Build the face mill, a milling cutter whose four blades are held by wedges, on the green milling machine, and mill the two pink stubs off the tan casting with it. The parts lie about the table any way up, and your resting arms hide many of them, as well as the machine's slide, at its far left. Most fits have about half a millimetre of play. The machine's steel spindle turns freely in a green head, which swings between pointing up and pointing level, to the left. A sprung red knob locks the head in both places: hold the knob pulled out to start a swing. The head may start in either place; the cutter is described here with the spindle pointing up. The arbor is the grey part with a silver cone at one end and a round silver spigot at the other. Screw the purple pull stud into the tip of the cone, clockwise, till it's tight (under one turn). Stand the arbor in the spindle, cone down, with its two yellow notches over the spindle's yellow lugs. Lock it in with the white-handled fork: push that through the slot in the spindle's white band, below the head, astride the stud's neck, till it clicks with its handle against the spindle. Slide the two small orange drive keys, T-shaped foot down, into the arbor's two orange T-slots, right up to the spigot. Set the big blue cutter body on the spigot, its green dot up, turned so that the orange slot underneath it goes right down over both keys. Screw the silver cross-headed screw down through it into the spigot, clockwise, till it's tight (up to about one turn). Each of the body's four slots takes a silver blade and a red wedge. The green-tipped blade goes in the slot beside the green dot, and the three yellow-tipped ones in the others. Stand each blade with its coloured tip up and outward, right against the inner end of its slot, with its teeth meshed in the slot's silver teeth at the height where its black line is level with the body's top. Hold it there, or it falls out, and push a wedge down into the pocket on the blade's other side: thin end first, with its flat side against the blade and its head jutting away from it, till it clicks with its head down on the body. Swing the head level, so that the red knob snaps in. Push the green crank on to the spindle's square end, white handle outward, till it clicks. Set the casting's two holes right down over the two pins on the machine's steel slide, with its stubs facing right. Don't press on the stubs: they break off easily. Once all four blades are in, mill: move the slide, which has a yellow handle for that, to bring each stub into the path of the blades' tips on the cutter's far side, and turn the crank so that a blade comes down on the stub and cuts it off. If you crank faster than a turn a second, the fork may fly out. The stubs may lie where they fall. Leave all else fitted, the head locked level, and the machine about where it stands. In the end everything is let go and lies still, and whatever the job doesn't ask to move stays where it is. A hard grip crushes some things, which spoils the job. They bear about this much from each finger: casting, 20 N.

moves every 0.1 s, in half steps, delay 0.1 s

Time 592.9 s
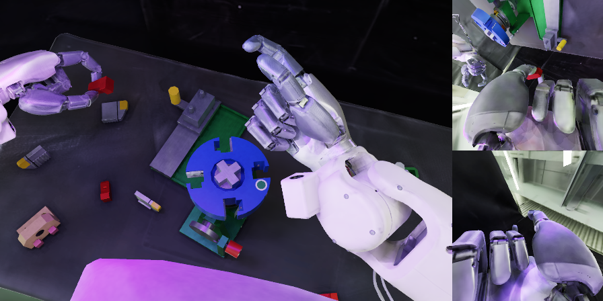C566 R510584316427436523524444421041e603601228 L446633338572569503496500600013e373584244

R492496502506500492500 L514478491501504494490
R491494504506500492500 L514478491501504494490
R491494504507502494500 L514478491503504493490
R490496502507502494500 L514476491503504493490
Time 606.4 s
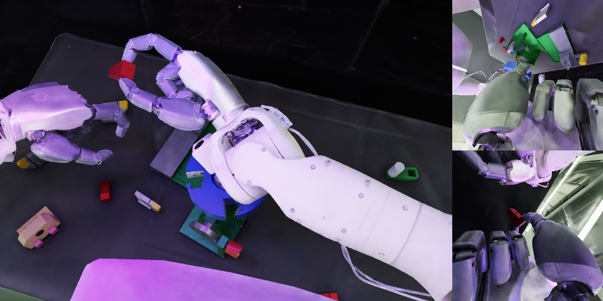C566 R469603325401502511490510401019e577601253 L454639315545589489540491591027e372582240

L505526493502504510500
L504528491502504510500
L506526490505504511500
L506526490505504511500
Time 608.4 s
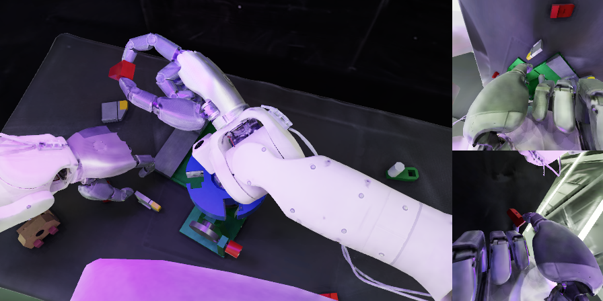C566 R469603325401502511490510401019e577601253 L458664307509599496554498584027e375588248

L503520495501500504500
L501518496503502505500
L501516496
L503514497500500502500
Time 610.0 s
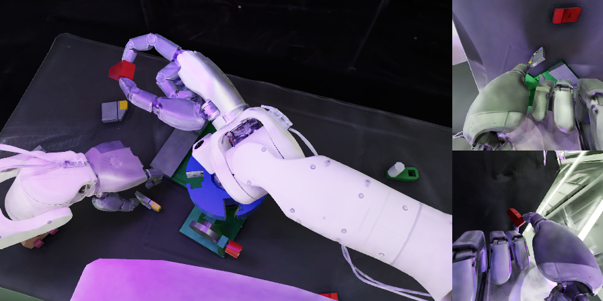C566 R469603325401502511490510401019e577601253 L460673305502600498556501583027e378592251

L502508498500502502500
L502506500
L502506498500502502500
L500506498
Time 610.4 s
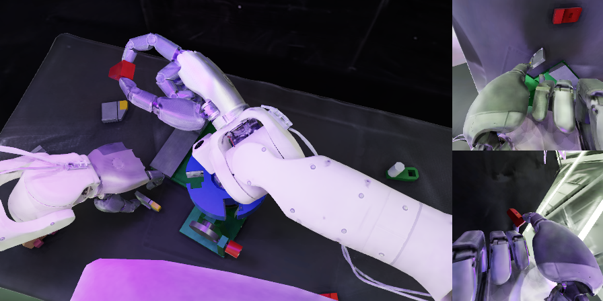C566 R469603325401502511490510401019e577601253 L460675305501600499556501583027e378593252

hold
hold
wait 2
L502508500500498500500
L500514500
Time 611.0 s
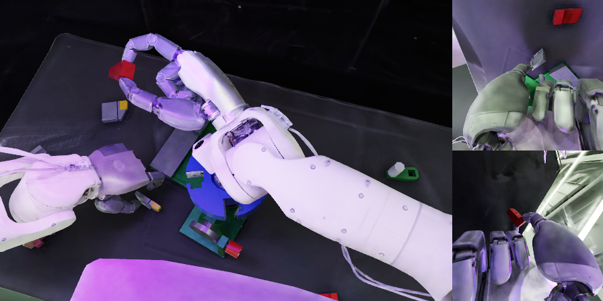C566 R469603325401502511490510401019e577601253 L460676305500600499557501582027e378593252

L500514500500496500500
L500512500
L500510500
L500508500498498500500
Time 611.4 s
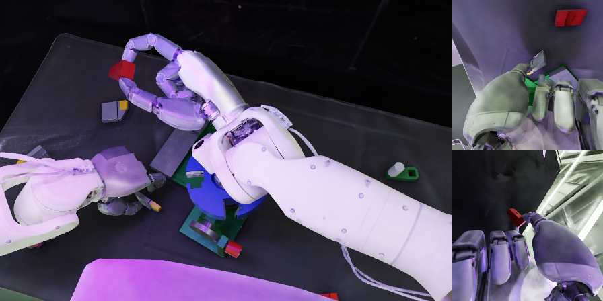C566 R469603325401502511490510401019e577601253 L460679305500600499555501584027e379594253

L500508500
L500508500
L500508500
L500508500
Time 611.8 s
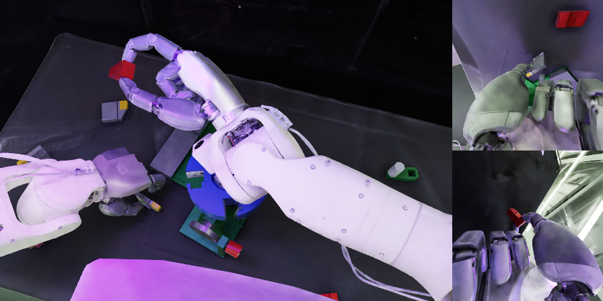C566 R469603325401502511490510401019e577601253 L460680305500600498554502584027e379595253

L500506500
L500506500
L500508500
L500508500
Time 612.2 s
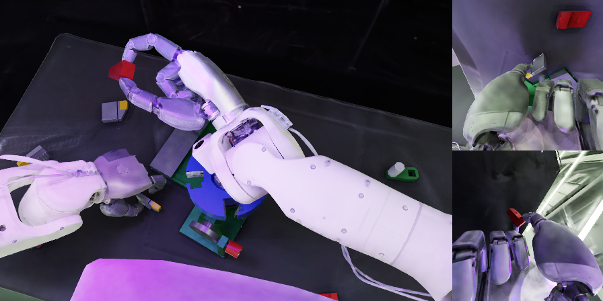C566 R469603325401502511490510401019e577601253 L460682305500600498554502584027e380595254

L500506500
L500504500
L500506500
L500508500
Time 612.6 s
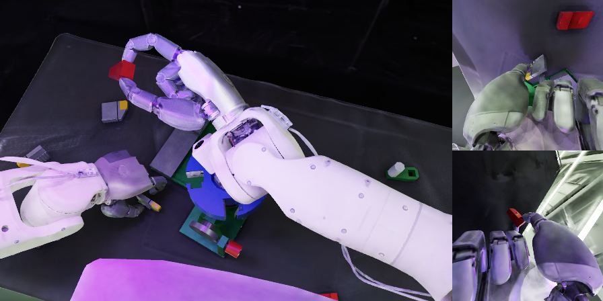C566 R469603325401502511490510401019e577601253 L460683304500600498554502584027e380596254

L500506500
L500502500500500500472
L500500500500500500472
hold
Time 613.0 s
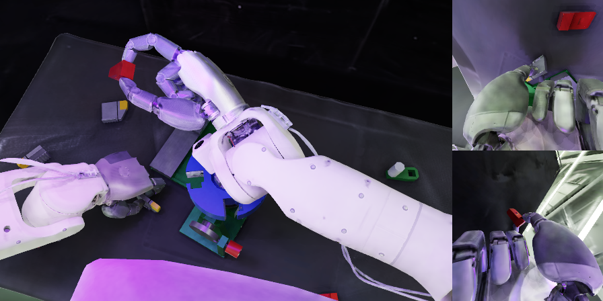C566 R469603325401502511490510401019e578601253 L460684304500600498554502584007e380596254

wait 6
R505504495499500494490 L500488500
R510510488498498490490 L502476500499498496496
R511512487500498490490 L500472502499498494496
R511512487500498490490 L500472500499498494496
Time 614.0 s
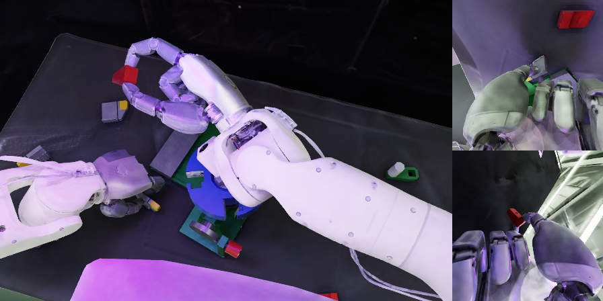C566 R470604323401507510491510401019e580599252 L460681304501600497554502584007e379595253

R511512487497498488490 L500470500
R511514487497498488490 L500472500499498496496
R508510490500498492490 L500478500
R510512488500498490490 L502484500498498492496
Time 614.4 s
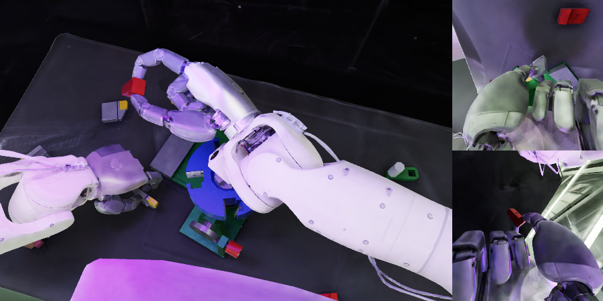C566 R472607320401515508493510401019e583596250 L460675304505600497552501585007e378592251

R513516483497496486490 L504486499497496486496
R515516482497496486490 L502486500497494484496
R515514482499498486490 L502486500497494486496
R515514482499498486490 L502488498497496488496
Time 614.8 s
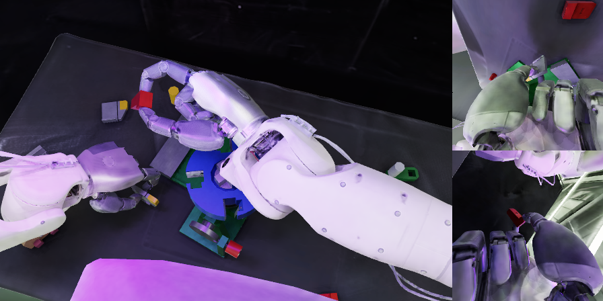C566 R475610317403524506496509400019e586593249 L460672304514599495549497587007e376591249

R515516482499496486490 L502490498497496486496
R515516482499496486490 L502490500497494486496
R515516484499498486490 L502490500497494486496
R515516484497498486490 L502490498497496486496
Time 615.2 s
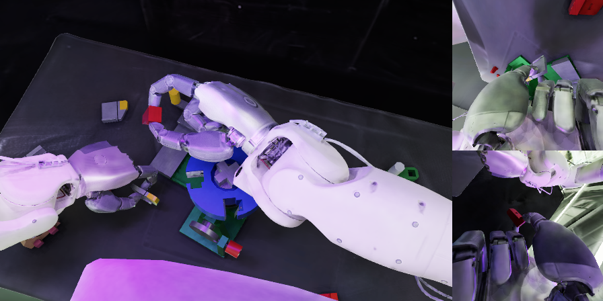C566 R478613313406535503500508400019e589589246 L461670304524597493545495589007e375590247

R513514483497496488490 L502492498497496486496
R513514483499496486490 L502492500497494486496
R515516482499498486490 L502492500495494487496
R515516482499498486490 L502492498495496487496
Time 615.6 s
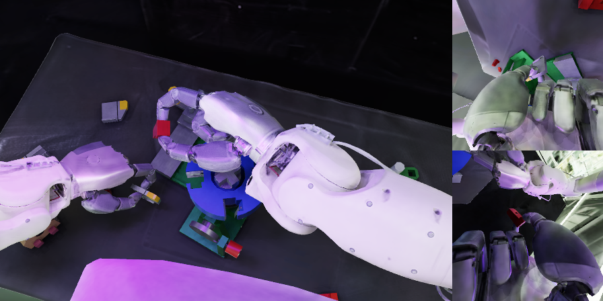C566 R480616309410544500503507400019e592585244 L461668304534594492541492591007e374589246

R515516482499496486490 L502492498497496486496
R515516482497496486490 L502492500497494486496
R515516484497498486490 L502492500497494486496
R515516484499498486490 L502492498497496486496
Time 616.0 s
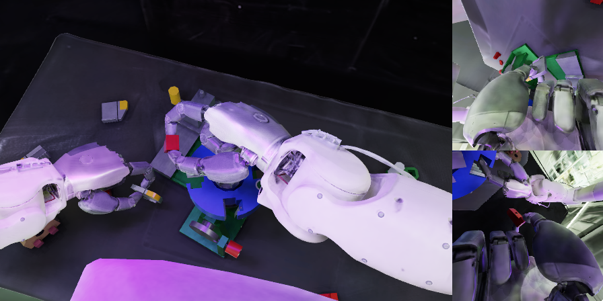C566 R483620306415552498506505400019e594582242 L462667303543590491537491592007e374588245

R515516482499498486490 L502492498497496486496
R513516483499496486490 L502492500497496486496
R513516483499496486490 L502492500497494488496
R508510490498498492490e506502492 L502494500498496492496
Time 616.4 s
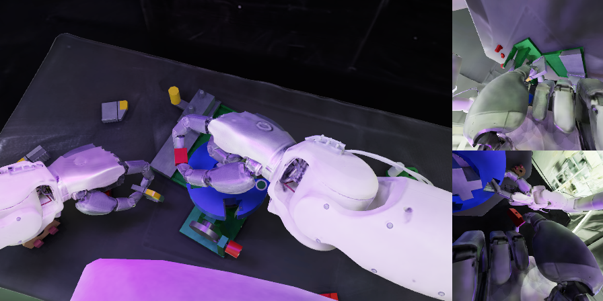C566 R486623302422562495509503400019e595579241 L462665303553584491533490594007e374588244

R506514492499500494490e505508495 L502496500498498492496
R508522490498500492490 L502494498498496490496
R508524488498498492490 L502492498498496490496
R510524490498498492490 L502492500497496488496
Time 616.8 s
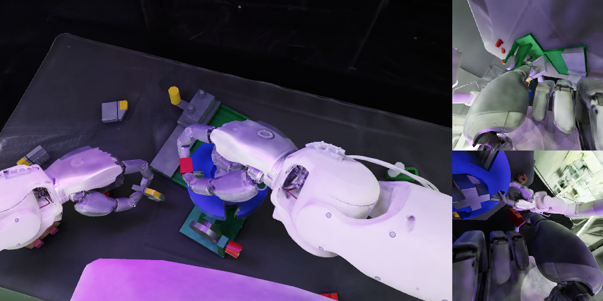C566 R488627299425566494510502400019e596580240 L462664303559580491529489595007e373588244

R510524490498498492490 L502494500497496488496
R508524490500498492490 L502494498497496488496
R505514493 L502496500499498494496
R502504498 L504490499497494484496
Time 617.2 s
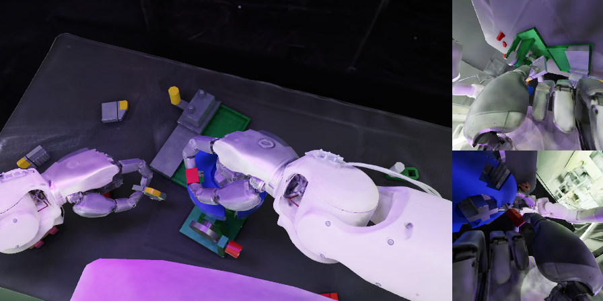C566 R489632297429570493511501401019e596579239 L463663302565575491526489596007e373588243

L505480497493490471496
L505480495491488467496
L505480497491488467496
L505480497493488467496
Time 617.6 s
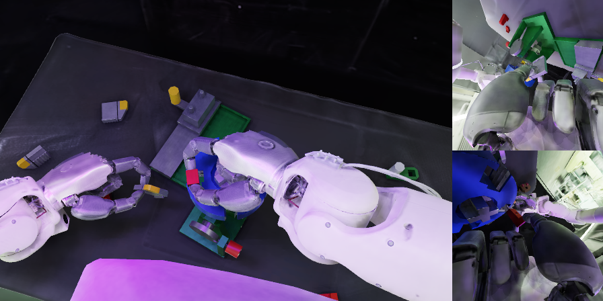C566 R490632297429570493511501401019e596579239 L464659302580560493516490598007e373589243

L507480496493488467496
L507480496493488467496
L505480497493488467496
L503490497496494480496
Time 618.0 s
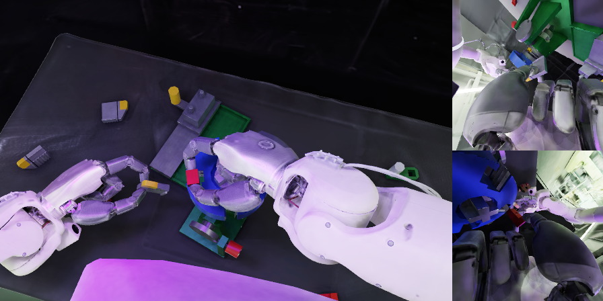C566 R490632297429570493511501401019e596579239 L465655301592540498505492600007e374592244

L503492497496494482496
L505484497495490477496
L505488497494492481496
L504490499496494482496
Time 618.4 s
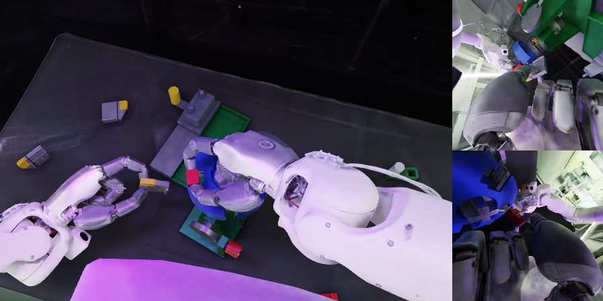C566 R490632297429570493511501401019e596579239 L466652301597522503497497600007e375595244

L506488499496494480496
L504496491492494481496
L503496493495494487496
L505500495496496493496
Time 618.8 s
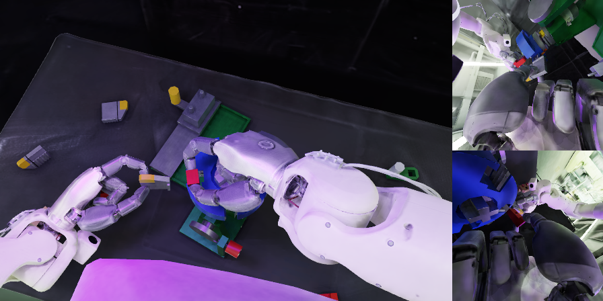C566 R490632297429570493511501401019e596579239 L467650301599509508492501600007e375602239

L508498498499498494496
L508496500501498494496e503520487
L508496500
L508500498497498497496
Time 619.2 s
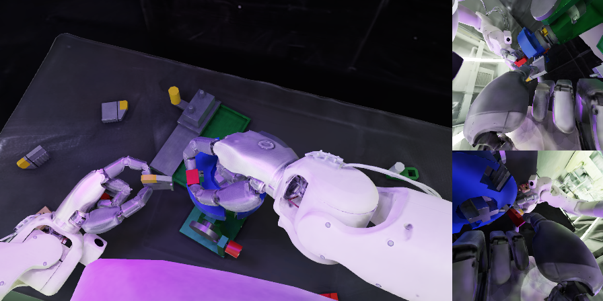C566 R490632297429570493511501401019e596579239 L468649300599505509491502600007e375605237

L506498501
L506498501499498496496
L506496501e504520483
L506496501499500496496e503522479
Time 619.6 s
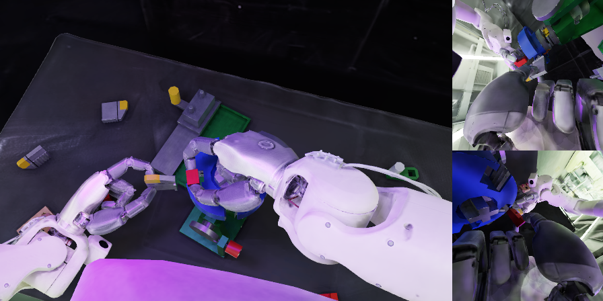C566 R490632297429570493511501401019e596579239 L470649300599503510489504599007e376607237

L506502499497498495496
L506498501
L506498501499498496496
L506498501e505520485
